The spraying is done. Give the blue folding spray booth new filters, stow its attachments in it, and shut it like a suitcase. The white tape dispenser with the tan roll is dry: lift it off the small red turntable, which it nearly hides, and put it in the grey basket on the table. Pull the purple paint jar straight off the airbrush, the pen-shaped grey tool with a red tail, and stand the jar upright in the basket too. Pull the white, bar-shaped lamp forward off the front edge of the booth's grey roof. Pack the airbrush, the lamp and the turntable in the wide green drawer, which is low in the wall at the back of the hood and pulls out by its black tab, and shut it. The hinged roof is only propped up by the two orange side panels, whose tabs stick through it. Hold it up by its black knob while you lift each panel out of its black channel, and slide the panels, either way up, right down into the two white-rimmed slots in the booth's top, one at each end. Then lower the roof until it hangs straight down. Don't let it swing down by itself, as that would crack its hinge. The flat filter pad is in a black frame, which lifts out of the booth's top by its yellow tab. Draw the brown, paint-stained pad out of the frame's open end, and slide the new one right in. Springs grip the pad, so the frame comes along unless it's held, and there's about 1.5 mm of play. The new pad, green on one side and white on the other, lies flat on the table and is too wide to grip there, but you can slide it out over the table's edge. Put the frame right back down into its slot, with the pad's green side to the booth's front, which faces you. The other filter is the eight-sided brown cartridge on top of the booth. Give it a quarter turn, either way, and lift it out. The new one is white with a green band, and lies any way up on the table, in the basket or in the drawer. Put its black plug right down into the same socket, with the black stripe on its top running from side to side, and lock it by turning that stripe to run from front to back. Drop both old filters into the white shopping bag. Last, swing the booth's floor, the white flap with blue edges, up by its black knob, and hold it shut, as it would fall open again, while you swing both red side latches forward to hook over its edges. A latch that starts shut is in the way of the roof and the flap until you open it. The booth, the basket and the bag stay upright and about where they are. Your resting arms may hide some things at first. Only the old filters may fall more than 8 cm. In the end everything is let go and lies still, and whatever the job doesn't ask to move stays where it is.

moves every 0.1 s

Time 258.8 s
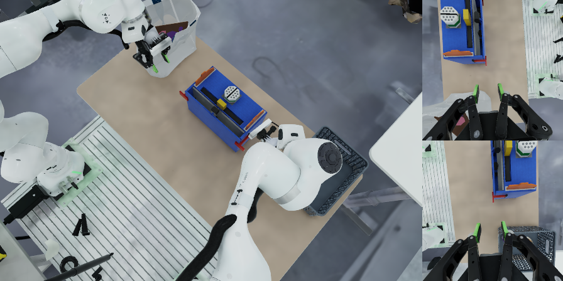C574 R544730302472593525568500573048e496664185 L458730386527593473430499428049e348664326

hold
hold
hold
hold
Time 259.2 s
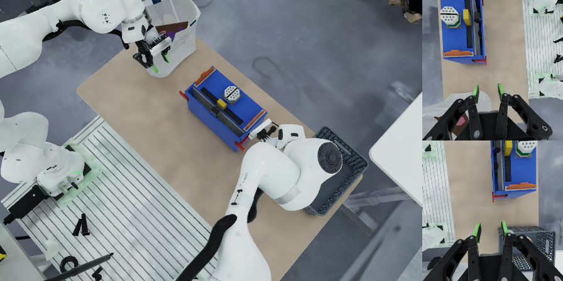C574 R544730302472593525568500573048e496664185 L458730386527593473430499428049e348664326

hold
hold
hold
hold
